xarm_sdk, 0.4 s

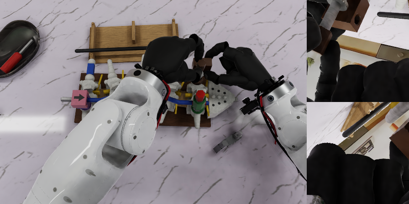R 472 -117 88, 3 99 -14, -100 3 -3, 18, tips -12 -129 205, -5 -150 197, -24 -125 103, -9 -127 94, 10 -120 89. L 448 -91 144, 4 -84 -54, 100 4 1, 14, tips 2 149 191, 4 161 184, -15 136 94, 0 135 82, 16 127 79. Camera 151 -2 700, 35 2 -93, 0 -100 -2
right.set_servo_cartesian([472.4, -116.6, 87.9, -169.4, 81.9, -81.2])
right.set_gripper_position(162)
right.move_thumb(-12.0, -129.0, 205.5)
right.move_index(-5.1, -150.3, 197.4)
right.move_middle(-24.2, -124.9, 103.2)
right.move_ring(-8.6, -126.9, 94.0)
right.move_little(9.8, -120.1, 89.3)
left.set_servo_cartesian([447.6, -90.8, 143.6, 179.3, 57.2, 91.6])
left.set_gripper_position(124)
left.move_thumb(1.6, 149.1, 191.4)
left.move_index(3.6, 161.0, 184.1)
left.move_middle(-14.8, 135.7, 93.9)
left.move_ring(0.3, 135.5, 82.4)
left.move_little(15.9, 126.5, 79.4)

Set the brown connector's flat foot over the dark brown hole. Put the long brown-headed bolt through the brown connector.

right.set_servo_cartesian([472.4, -116.4, 87.8, -169.2, 81.8, -81.0])
right.set_gripper_position(0)
right.move_thumb(-12.3, -128.8, 205.6)
right.move_index(-5.2, -150.4, 197.5)
left.set_servo_cartesian([447.8, -90.9, 133.5, 179.9, 57.1, 92.3])
left.set_gripper_position(0)
left.move_thumb(0.9, 149.2, 191.6)
left.move_index(3.5, 161.3, 184.3)
